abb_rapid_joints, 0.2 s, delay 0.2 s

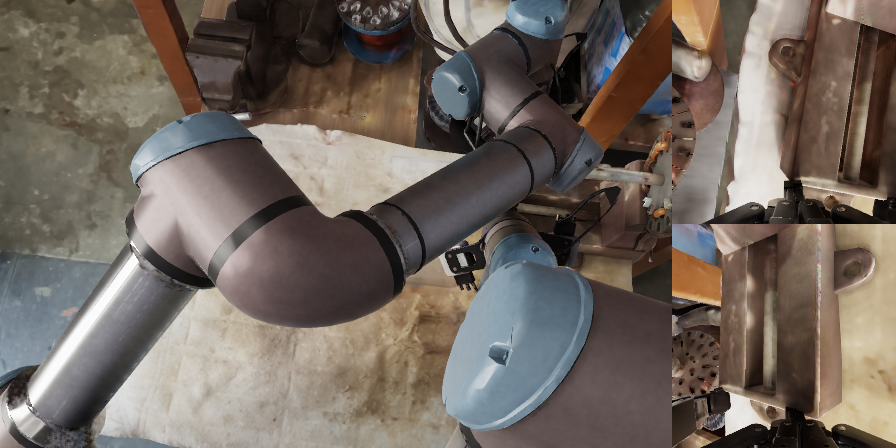R joints 77 -69 143 -198 -87 261, 515 -222 33, 57 -7 -82, -82 2 -57, 0. L joints 46 -39 59 -105 -102 -142, 607 -225 39, -21 -8 -97, -97 -14 22, 0. Camera 75 -14 1010, 38 5 -92, 12 -99 0
T_ROB_R: MoveAbsJ [77.4,-69.4,142.8,-198.0,-87.3,261.4], vmax, fine, tool0;
T_ROB_R: g_MoveTo 0.0;
T_ROB_L: MoveAbsJ [45.7,-39.2,59.4,-105.1,-102.3,-141.6], vmax, fine, tool0;
T_ROB_L: g_MoveTo 0.5;

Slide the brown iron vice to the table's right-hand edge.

T_ROB_R: MoveAbsJ [76.1,-69.7,143.1,-198.1,-86.9,260.4], vmax, fine, tool0;
T_ROB_R: g_MoveTo 0.2;
T_ROB_L: MoveAbsJ [45.3,-38.6,58.3,-104.7,-102.4,-141.9], vmax, fine, tool0;
T_ROB_L: g_MoveTo 0.3;
